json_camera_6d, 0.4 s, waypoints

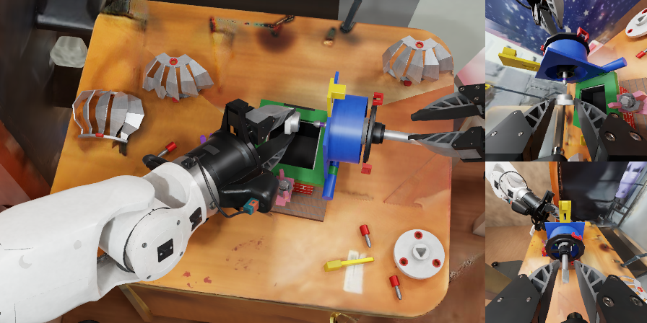R 217 -37 810, -82 5 57, 21 -90 38, 27. L 52 -47 851, 68 -44 59, -1 80 60, 32. Camera 924, 0 -39 -92
{"right": {"position": [0.217, -0.037, 0.810], "rotation": [-0.531, -0.432, -0.730, 0.208, -0.901, 0.381], "gripper": 0.027}, "left": {"position": [0.052, -0.047, 0.851], "rotation": [0.736, 0.409, -0.539, -0.008, 0.802, 0.598], "gripper": 0.032}}

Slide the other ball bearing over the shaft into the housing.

{"right": {"position": [0.196, -0.033, 0.826], "rotation": [-0.517, -0.426, -0.742, 0.196, -0.903, 0.382], "gripper": 0.028}, "left": {"position": [0.054, -0.047, 0.854], "rotation": [0.732, 0.386, -0.561, 0.019, 0.812, 0.583], "gripper": 0.022}}
